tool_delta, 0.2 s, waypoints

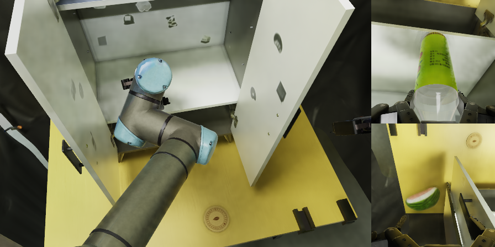R 375 578 356, -11 87 48, -98 -1 -20, 88. L -126 717 601, -20 77 61, -95 -1 -31, 63. Camera 1199, 0 85 53, 100 0 0

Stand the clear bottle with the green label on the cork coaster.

L493500477500500500499
